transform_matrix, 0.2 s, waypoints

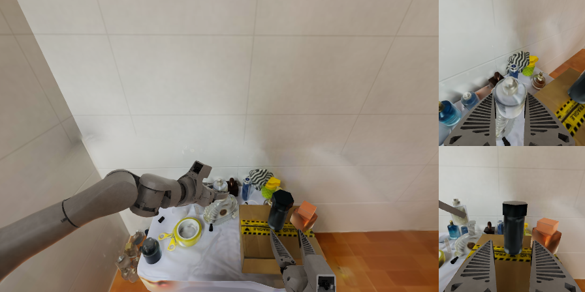R 362 -187 202, 97 0 -25, 0 -100 2, 79. L 535 25 215, 61 -48 -63, -60 -80 2, 61. Base. Camera 44 26 743, 84 0 -55, 0 -100 1
right matrix: 0.251 0.003 0.968 0.362 0.018 -1.000 -0.001 -0.187 0.968 0.018 -0.251 0.202; gripper: 0.079
left matrix: 0.510 -0.602 0.614 0.535 -0.367 -0.798 -0.478 0.025 0.778 0.018 -0.628 0.215; gripper: 0.061
base: 0.000 0.000 0.000

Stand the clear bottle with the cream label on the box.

right matrix: 0.250 0.002 0.968 0.362 0.017 -1.000 -0.002 -0.187 0.968 0.017 -0.250 0.202; gripper: 0.080
left matrix: 0.486 -0.699 0.524 0.482 -0.455 -0.714 -0.531 -0.049 0.746 0.020 -0.666 0.190; gripper: 0.050
